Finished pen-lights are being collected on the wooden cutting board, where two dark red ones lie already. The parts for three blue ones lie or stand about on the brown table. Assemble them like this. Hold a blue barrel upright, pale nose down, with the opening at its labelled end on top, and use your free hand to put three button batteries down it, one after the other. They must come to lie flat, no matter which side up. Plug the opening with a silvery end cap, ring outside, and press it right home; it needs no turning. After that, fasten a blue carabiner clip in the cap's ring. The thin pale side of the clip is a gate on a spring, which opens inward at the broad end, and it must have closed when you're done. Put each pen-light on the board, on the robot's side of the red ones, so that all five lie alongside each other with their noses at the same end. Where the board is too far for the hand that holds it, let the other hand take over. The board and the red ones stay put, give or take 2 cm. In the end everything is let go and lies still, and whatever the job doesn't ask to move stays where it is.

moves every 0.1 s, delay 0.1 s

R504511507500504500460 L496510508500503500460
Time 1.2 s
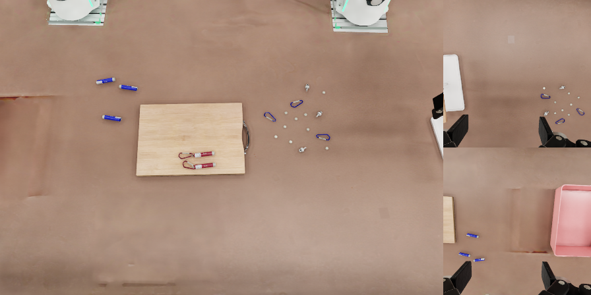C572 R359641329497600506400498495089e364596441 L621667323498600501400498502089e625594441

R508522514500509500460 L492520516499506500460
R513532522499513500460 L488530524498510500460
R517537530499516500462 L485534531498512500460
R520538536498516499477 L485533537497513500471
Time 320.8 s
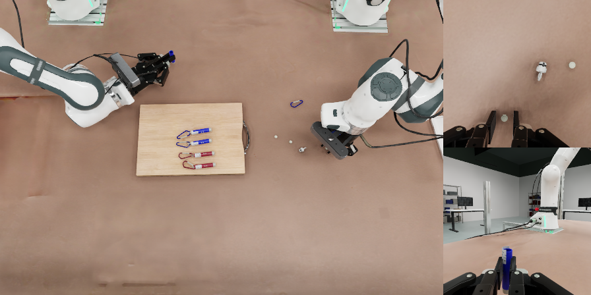C572 R460736407579500562562501421013e330651401 L582757335490599493437499578026e639614410

L508488508
L507496510
L507499511
L507501510
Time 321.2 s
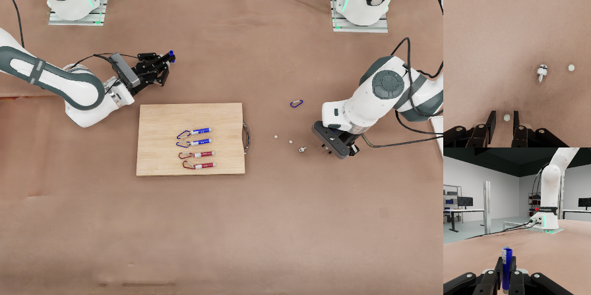C572 R460736407579500562562501421013e330651401 L583755335490599492437500578026e639613411

L507502508
L506502506
L504502505
L503502504
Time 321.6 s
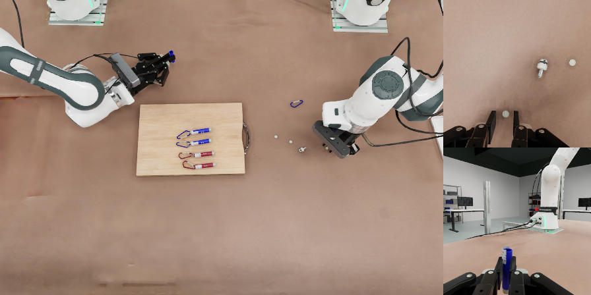C572 R460736407579500562562501421013e330651401 L584757336491599493437500578026e639613411

L502502503
L502502503
L501503503
L501503502
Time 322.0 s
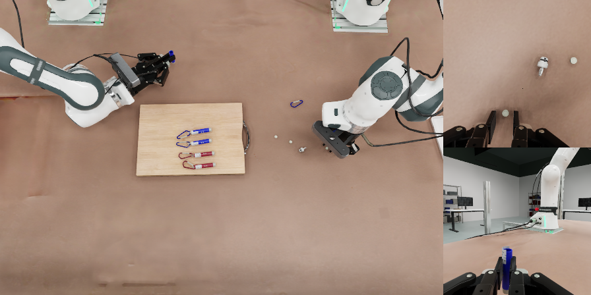C572 R460736407579500562562501421013e330651401 L584757336491599493437500578026e639613411

L500504502
L500503502
L500503502
L500503502
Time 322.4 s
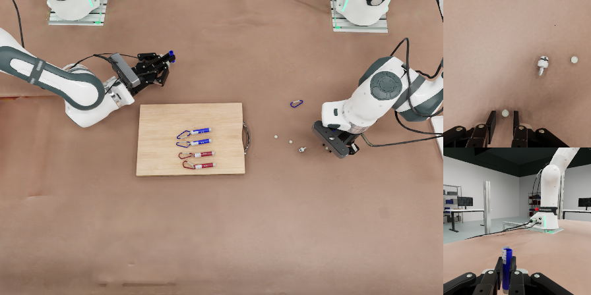C572 R460736407579500562562501421013e330651401 L584758336492599493438500578026e638613411

L500503502
L500503502
L501503502
L501503502
L501503502
L501503502500500500475
L501503502500500500475
L501503503501500500476
L502503503501500500494
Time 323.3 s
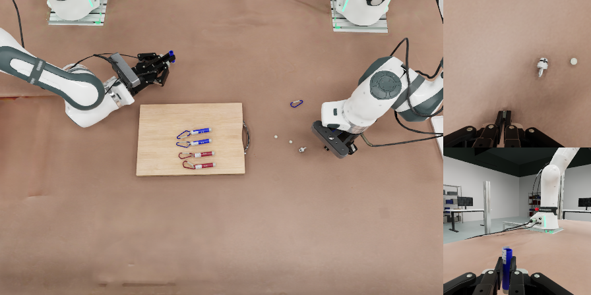C572 R460736407579500562562501421013e330651401 L584758336491599493438500578007e638613411

L502503503501500500493
L502503503501500500493
L502503503
L502503503
L502503503
L502503503
L502490503
L502477503
L495461507
L489445511502500499493
L480447519502502497493
L475455526501502495493
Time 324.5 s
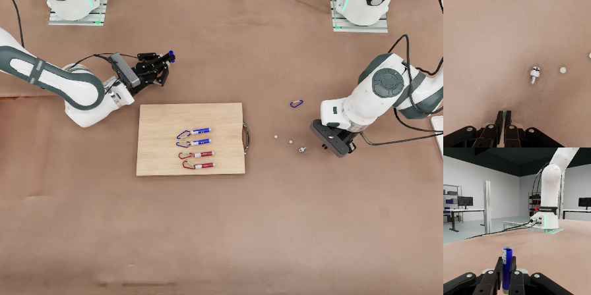C572 R460736407578500562562501422013e330651401 L580752336489599494436498577007e638611413

L470466532501503494493
L479477529502501495493
L477480528502500496493
L475480527502499496493
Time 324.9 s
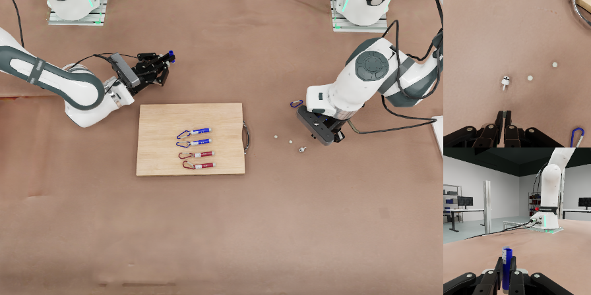C572 R460736407578500562562501422013e330651401 L570745342491599494438499579007e634606418

L471479528502499496493
L478480524501499496493
L476479524501499496493
L475478525501499496493
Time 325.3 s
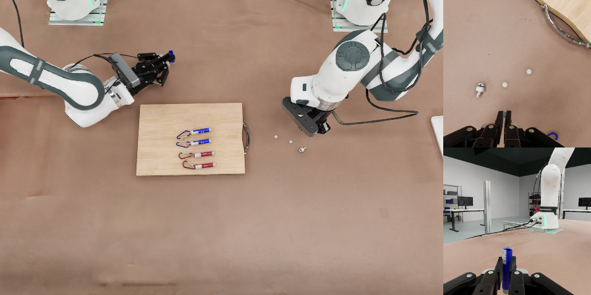C572 R460736407578500562562501422013e330651401 L560743348491600496438498579007e630605419

L471477528501499495493
L478479523501499496493
L475478522500499496493
L473477521500499496493
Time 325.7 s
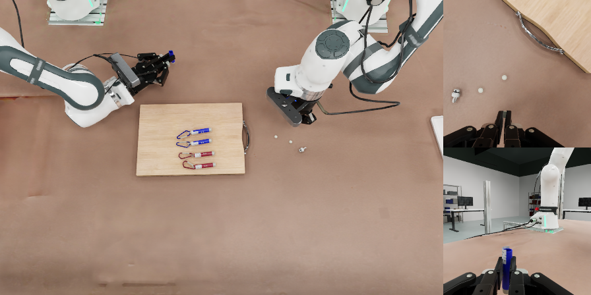C572 R460736407578500562562501422013e330651401 L550741355492600497438498579007e626604420

L469476523501499496493
L476478519501499496493
L473477519501499496493e480490518
L471477520501499496493e480491517
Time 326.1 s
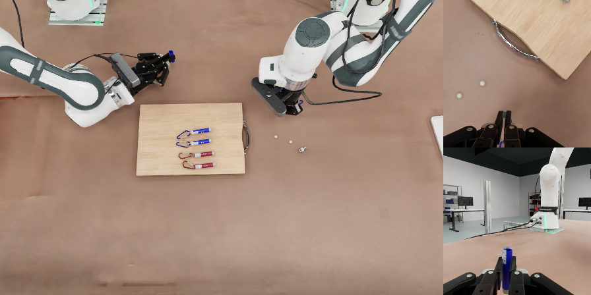C572 R460736407578500562562501422013e330651401 L542739360493600497438498579007e622604420

L467476522500499496493
L475477517500499496493
L474477517500499496493
L473477517500499496493
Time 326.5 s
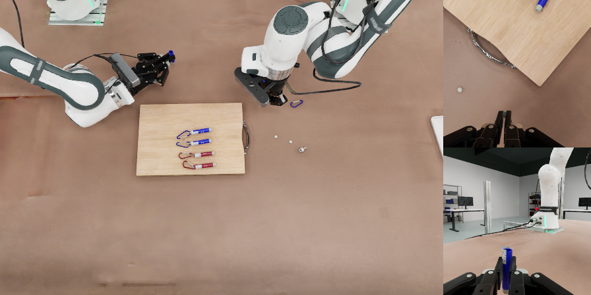C572 R460736407578500562562501422013e330651401 L531736367494600498439498579007e617604421

L468477520501499496493
L474479516501499497493
L471480518502499497493
L469482518502499498493
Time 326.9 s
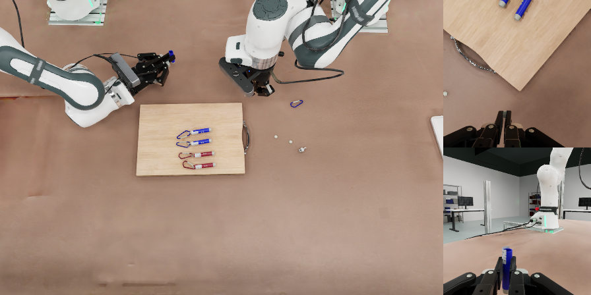C572 R460736407578500562562501422013e330651401 L523733372496600497438500579007e613604422

L464482521503499498493
L470485518503499498493
L466486519504499498493
L464486520504499498493
